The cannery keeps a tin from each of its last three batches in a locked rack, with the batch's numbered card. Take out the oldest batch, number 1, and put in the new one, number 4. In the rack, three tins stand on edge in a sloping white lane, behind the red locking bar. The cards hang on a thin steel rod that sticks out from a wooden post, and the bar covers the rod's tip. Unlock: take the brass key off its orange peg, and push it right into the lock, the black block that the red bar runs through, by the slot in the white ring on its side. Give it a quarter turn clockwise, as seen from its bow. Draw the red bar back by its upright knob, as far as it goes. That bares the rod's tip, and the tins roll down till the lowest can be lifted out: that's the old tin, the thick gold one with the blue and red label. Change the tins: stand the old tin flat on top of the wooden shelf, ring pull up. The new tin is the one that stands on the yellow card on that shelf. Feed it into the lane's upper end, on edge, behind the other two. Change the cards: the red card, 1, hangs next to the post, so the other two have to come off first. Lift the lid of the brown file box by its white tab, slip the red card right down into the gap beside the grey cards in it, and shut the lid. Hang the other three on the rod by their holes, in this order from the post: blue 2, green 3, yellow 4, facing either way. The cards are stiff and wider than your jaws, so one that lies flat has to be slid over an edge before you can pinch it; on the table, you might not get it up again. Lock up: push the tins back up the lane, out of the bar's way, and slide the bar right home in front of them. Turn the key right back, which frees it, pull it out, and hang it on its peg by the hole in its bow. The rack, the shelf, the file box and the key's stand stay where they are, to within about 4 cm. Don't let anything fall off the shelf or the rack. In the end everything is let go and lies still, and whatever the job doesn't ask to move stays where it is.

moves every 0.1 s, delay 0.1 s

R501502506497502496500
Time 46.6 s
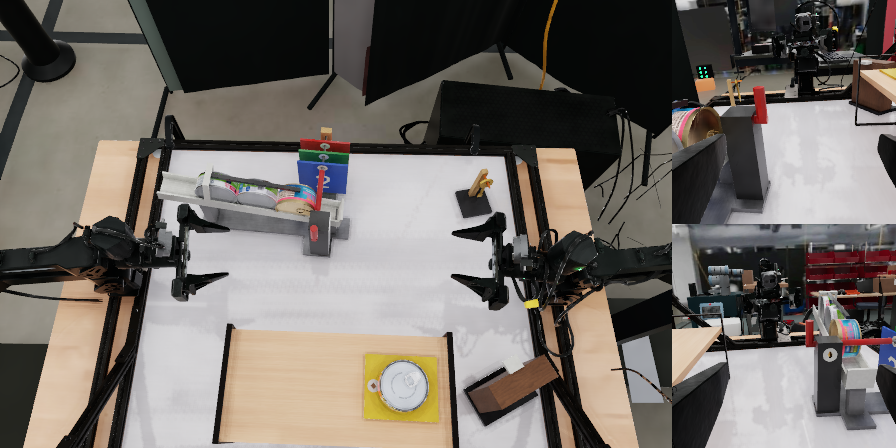C566 R559712327401495511511504599080 L456718329600503504504507400080

R503504512493503492500
R504503514492503491500
R504505513492503490495
R504504512492503491495
R505504513492504491500
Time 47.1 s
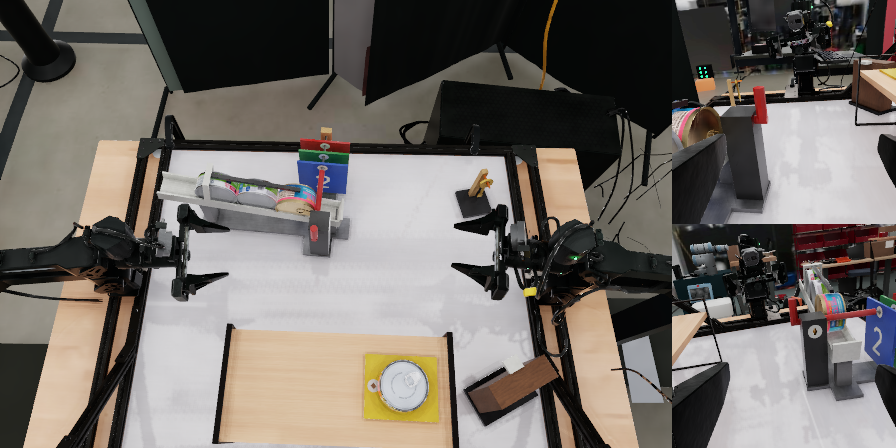C566 R561714333402510516517513598077 L456718329600503504504507400080

R505504513491504491500
R505504512491503492500
R506504512491503492500
R506505512491503492494
R507504512491504492494
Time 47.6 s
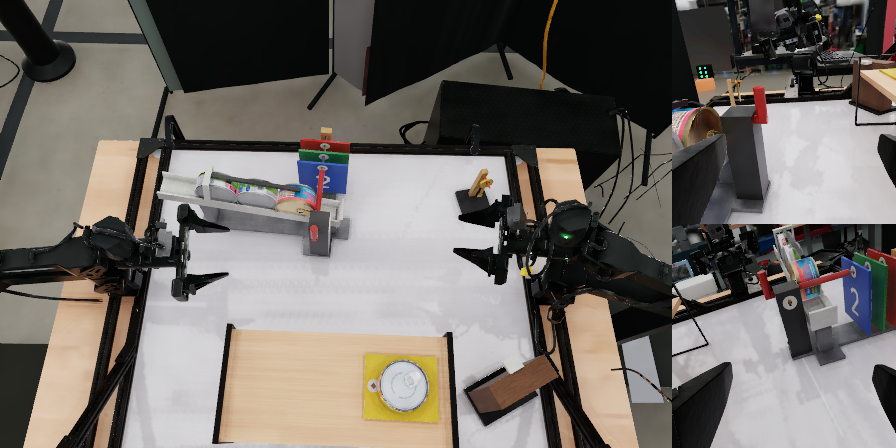C566 R564716340406528520527524593075 L456718329600503504504507400080

R507504512490504492500
R507504512490504493500
R508504512491504493500
R508504511491503493500
R509504511491503494500
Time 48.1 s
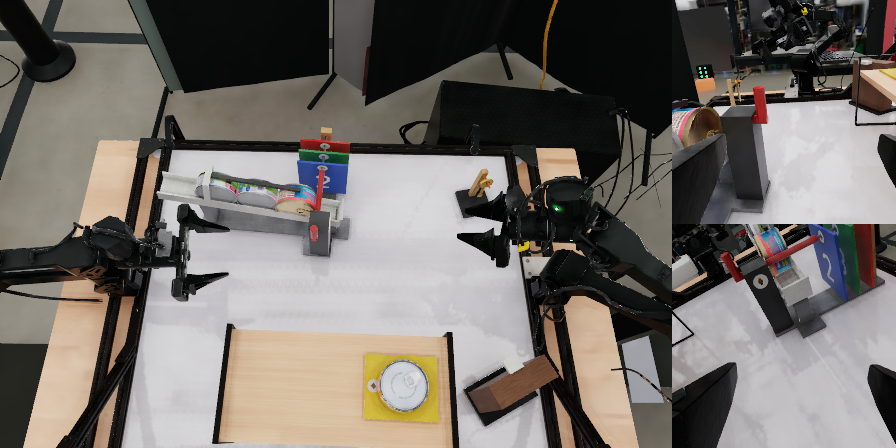C566 R568718346412543521538535586071 L456718329600503504504507400080

R509503511490504495500
R509503511490504494500
R509503510491504494494
R509503510491504494494
R509502510491504495500
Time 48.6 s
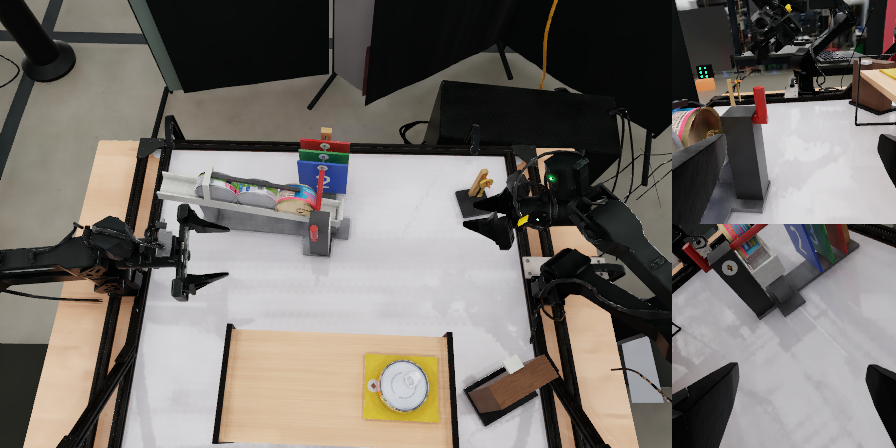C566 R572720351419555519548544576067 L456718329600503504504507400080

R510502510490504496500
R510503510490503496500
R509503509491503496500
R509503510491503496495
R510503510491504495495
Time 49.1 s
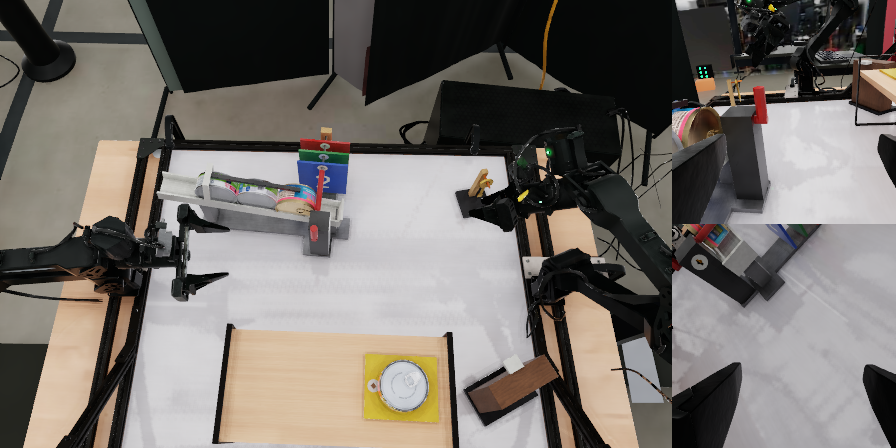C566 R577722356425565513556552564065 L456718329600503504504507400080

R510503511490504496500
R508503509491503497500
R508504509491502497500
R508504509491502497500
R510504510491503497500
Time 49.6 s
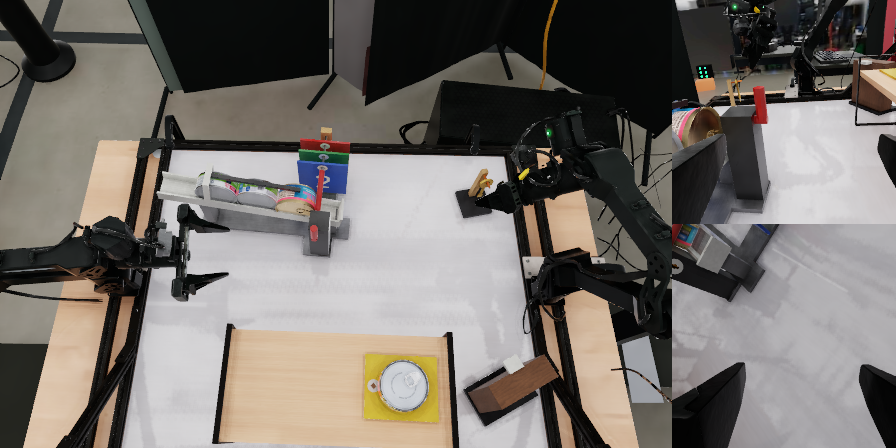C566 R581724361430571506563558552061 L456718329600503504504507400080

R509504510491502497500
R508504510491501498494
R508505510490502498494
R509505511490502498500
R508504510491502498500
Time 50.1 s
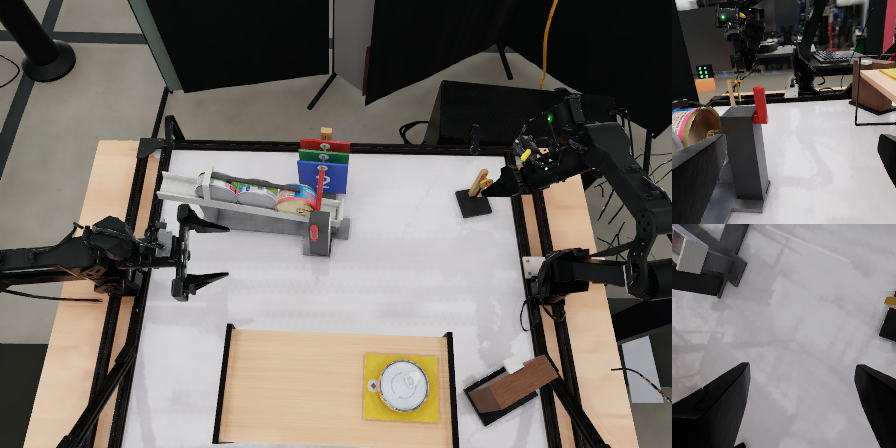C566 R586726366433574497567563539056 L456718329600503504504507400080

R508504510491501499500
R508504510491501499500
R508504510491501499500
R506504509492501499500
R505504507494501499500
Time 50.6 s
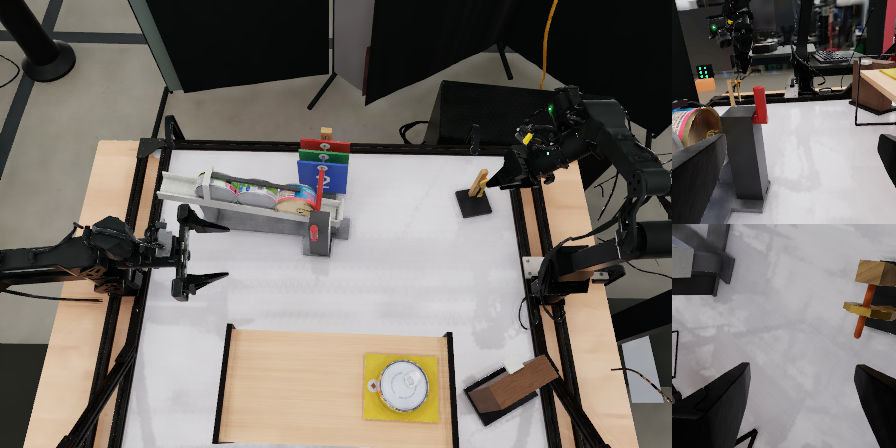C566 R590728371434574486569566527056 L456718329600503504504507400080

R504503506495501499494
R504503506495501500494
R505503506495500500500
R504502505495500500500
R503502505495500500500
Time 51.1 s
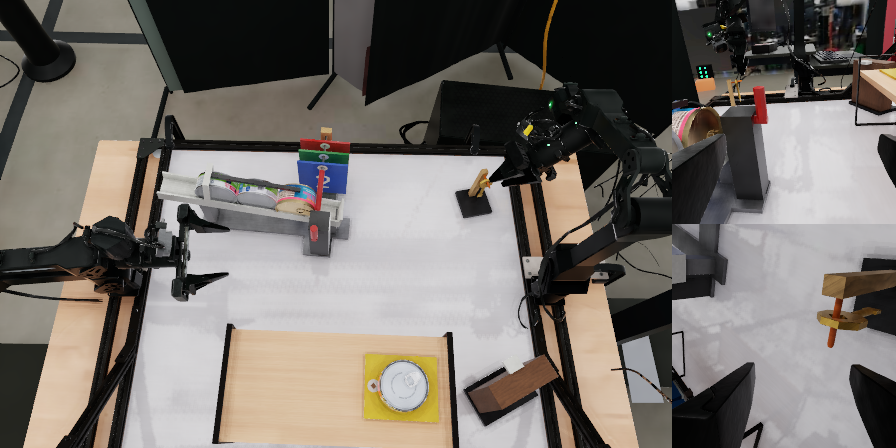C566 R592730375435573481570568520051 L456718329600503504504507400080

R503502505496500500500
R503502504497500500500
R503502504497500500500
R502502503497500500500
R502501503497501500500
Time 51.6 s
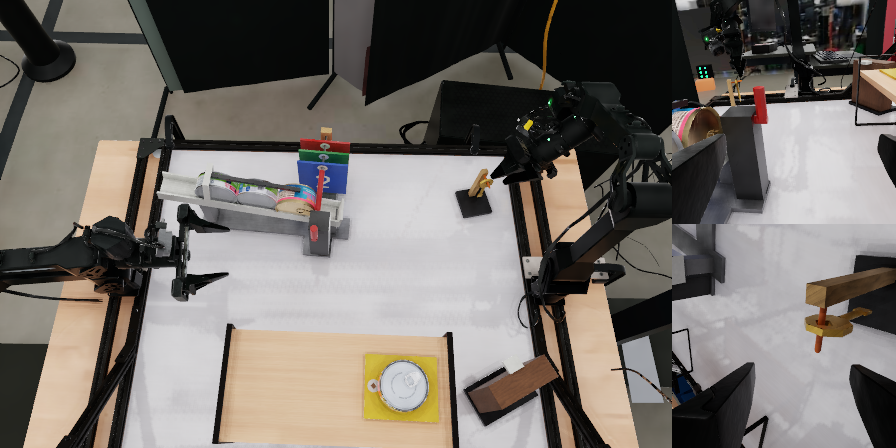C566 R593731377435572476570569516051 L456718329600503504504507400080

R502501503497501500500
R503502504497500500500
R503502504497500500500
R502502504496500500500
R502502504496500500500
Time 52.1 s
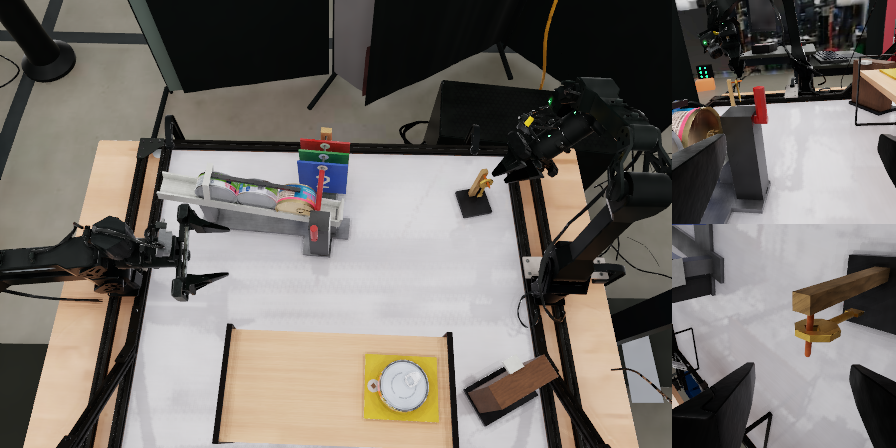C566 R594732379434570473570570511051 L456718329600503504504507400080

R502502504497500500500
R502501503
hold
hold
hold
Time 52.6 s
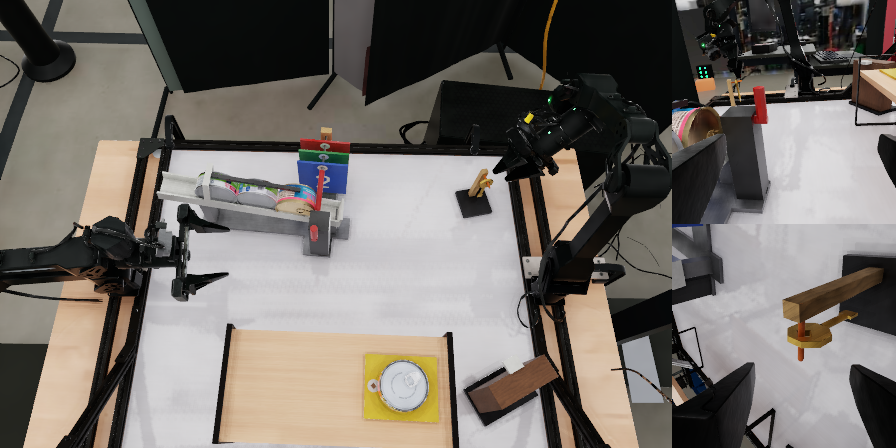C566 R595732380434569470570571509051 L456718329600503504504507400080

hold
R497504500500499500495
R495507499500499500495
R494508499500498500500
R495507500
R495506499
R495506499500499500500
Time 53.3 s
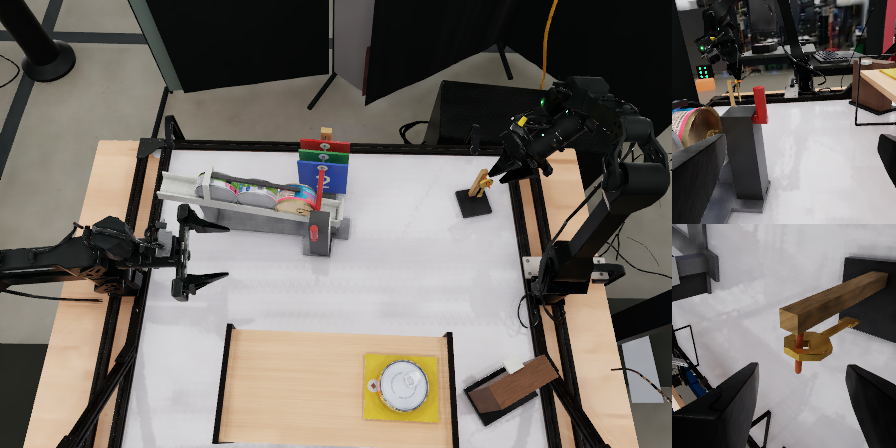C566 R593735380435570469570570511046 L456718329600503504504507400080

R496505499
R497503500
R498503500
R497504500501499500500
R497504499
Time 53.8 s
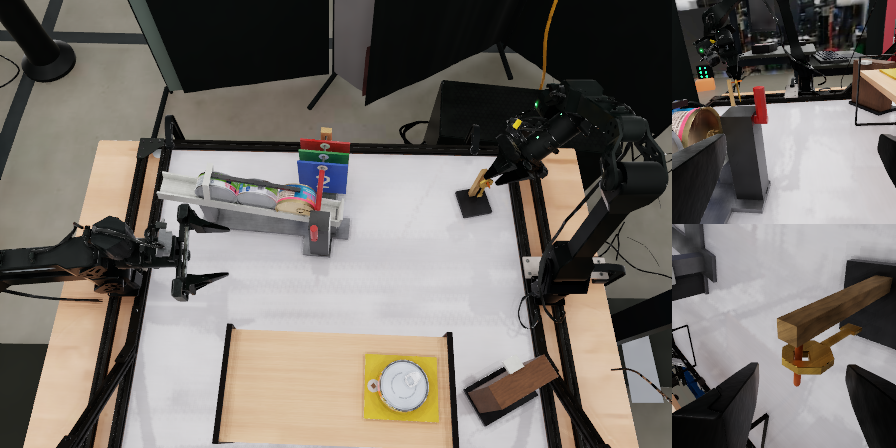C566 R591737380436570469570570512046 L456718329600503504504507400080

R497504499
R497504499
R496504500
R496504500500499500500
R497504499
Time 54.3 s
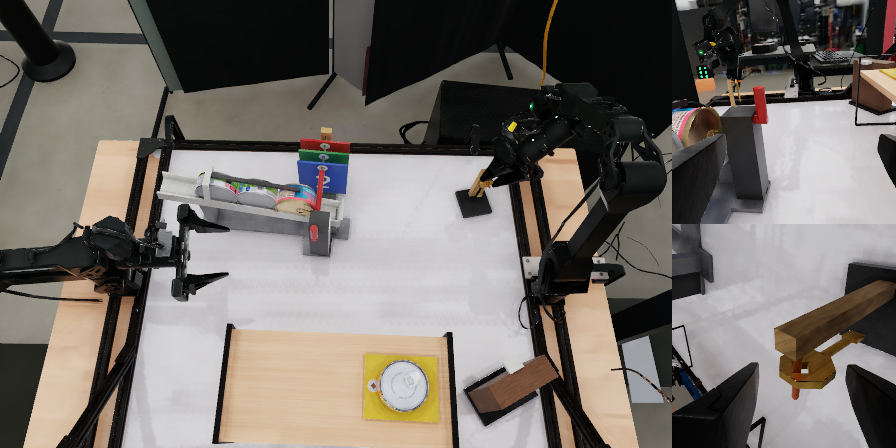C566 R590739379436570468570570513046 L456718329600503504504507400080

R497504499
R497504499500499500500
R498503500
R499501499
hold
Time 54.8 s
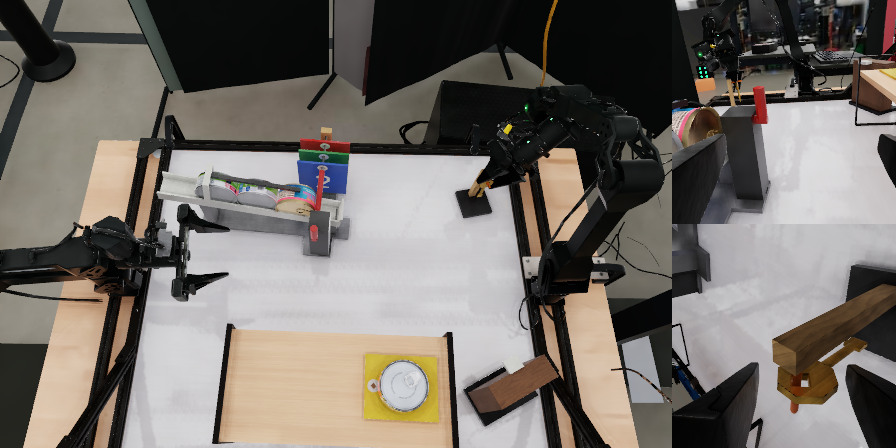C566 R589741379437570468570570515046 L456718329600503504504507400080

R500500500500500500460
R499500500500500500460
R500500500500500500467
R500500500500500500471
R500500500500500500471
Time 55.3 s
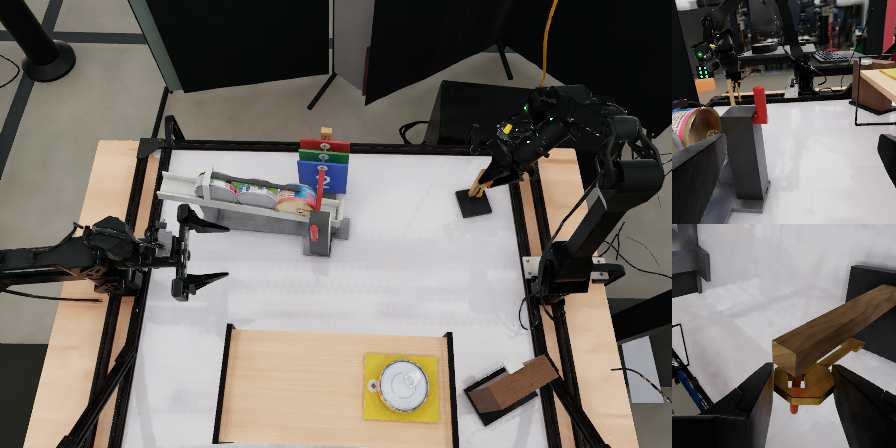C566 R589741379437570468570570515030 L456718329600503504504507400080

R500500500500500500471
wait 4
R501499499 L505499502500500506495
R502498499 L511499505500500511495
R503498494 L513497506500500513490
R503499489 L513498505500500513493
R503499486 L513497505500500512500
R503499487 L513497506500500511494
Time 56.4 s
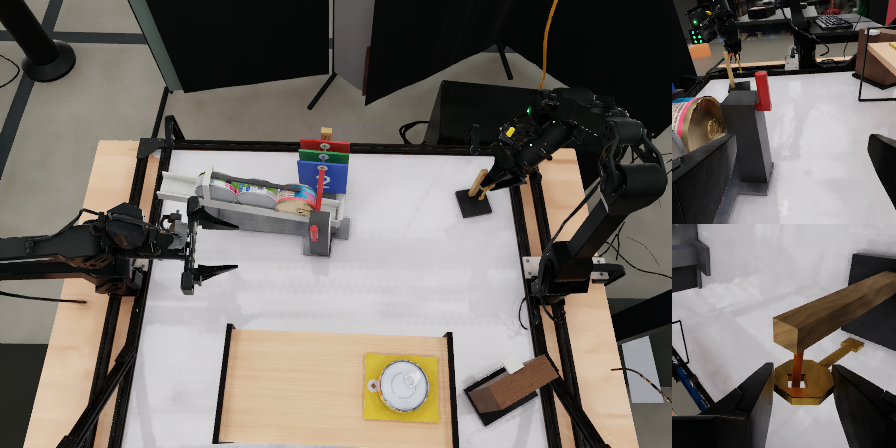C566 R590740376437570468570570515030 L461717332598522505503507400069

R503499488 L513497506500500511494
R503499487 L513498505500500510500
R499497487503496500490 L513499505500500510494
R496496487507493500490 L513499505499501510495
R495495487509491500490 L513498505499501509500
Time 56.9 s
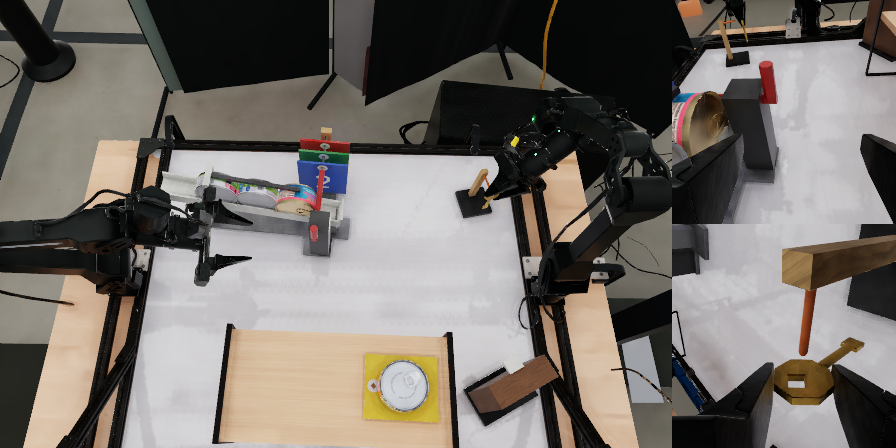C566 R590739370438571468569569519030 L467717334592540504502507400060

R494495489511489501490 L513499505499501509500
R492494490513487501490 L513499505500501509500
R491494491515486500490 L513499506500501509494
R491494492515486500490 L513499505499501508494
R491494493515485500490 L514499505499501508493
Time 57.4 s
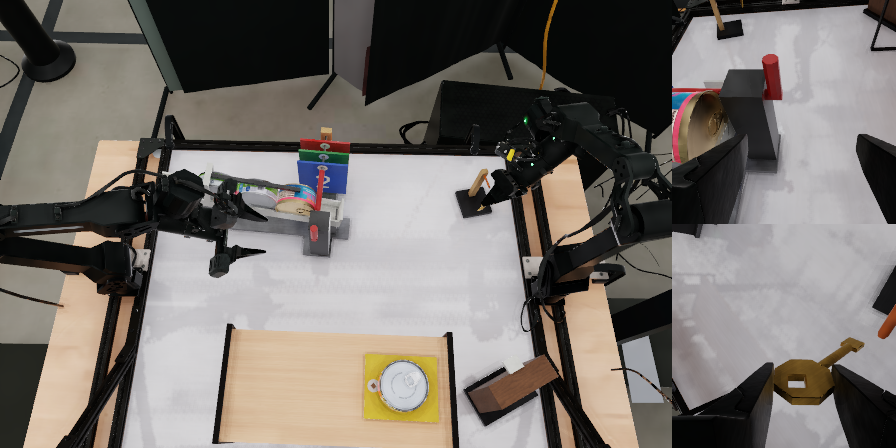C566 R587736365443577471562563547030 L473717337584555502499505400055

R490494493515485500490 L513500505499501508500
R490494494515486500490 L513499505500501508495
R489494494514486500490 L513500506500501508500
R489495494514485500490 L513499506499501508494
R489495494515485501490 L512499505499501508500
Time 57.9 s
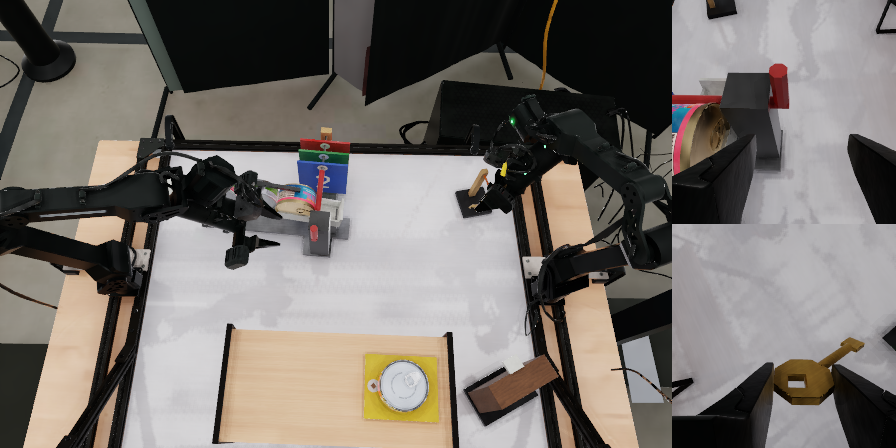C566 R582733361450584478545548575030 L480717340575566500496504400046

R488496494515486501490 L513499505499501508494
R487497495514486501490 L513499505499502508500
R487497496514486501490 L513499506499502508493
R487498496514486501490 L512500506499501508495
R487498496513486501490 L511499505500501507494
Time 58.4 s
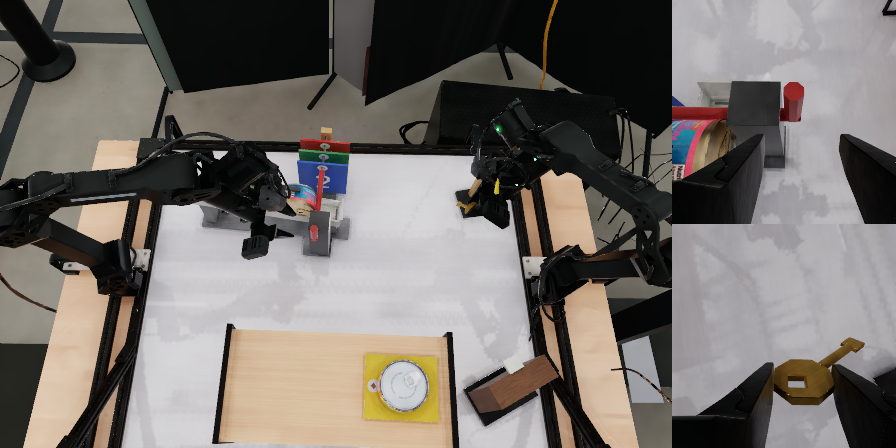C566 R575731359453587487523527594030 L486717342565576496494501400037

R486499496512486501490 L510500504500501506500
R486500497512487501490 L506499503500501503500
R486500497511487501490 L502500501
R486501498510487501490
R486502498510488501490
